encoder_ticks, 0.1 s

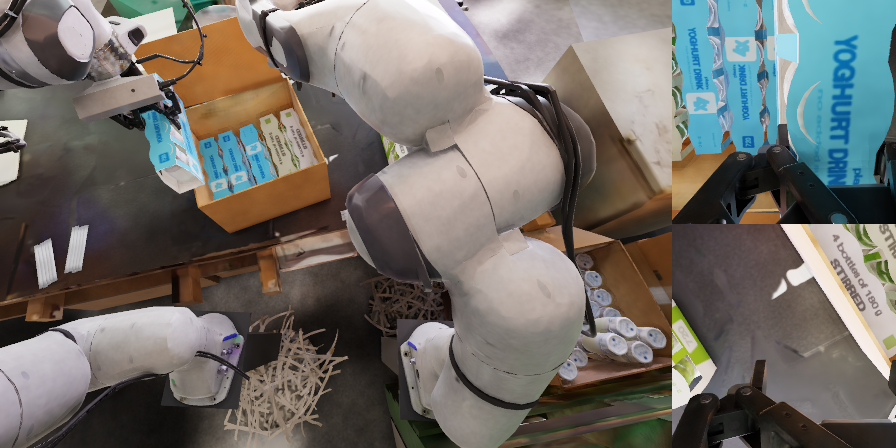R joints 47 28 -25 -84 12 111 33, 613 24 265, 2 0 -100, 21 98 1, 88. L joints 11 -16 -4 -130 -1 114 -18, 458 360 310, -1 0 -100, -41 91 0, 53. Camera 43 -70 825, 35 5 -94, 4 -100 -4
2588,2363,1769,1093,2180,3308,2421,88,2177,1863,1999,564,2036,3343,1846,53

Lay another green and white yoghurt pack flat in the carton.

2579,2314,1735,1021,2179,3313,2477,88,2178,1856,2000,557,2036,3345,1847,13
